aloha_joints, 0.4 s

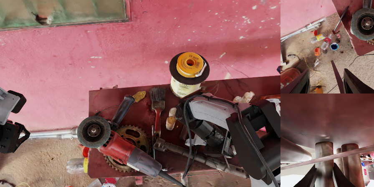R joints 23 122 74 -81 28 -30, 239 -294 41, -32 -66 -68, 90 -44 0, 20. L joints 6 76 81 -74 12 28, 282 303 243, 36 -18 -92, -41 -91 1, 48. Camera 25 1 844, 49 -2 -87, -8 -100 -2
[0.099, 1.326, 1.408, -1.294, 0.209, 0.483, 0.49, 0.408, 2.124, 1.283, -1.416, 0.495, -0.526, 0.20]

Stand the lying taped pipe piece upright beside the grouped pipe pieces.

[0.099, 1.326, 1.408, -1.294, 0.209, 0.483, 0.48, 0.408, 2.126, 1.282, -1.414, 0.495, -0.526, 0.38]
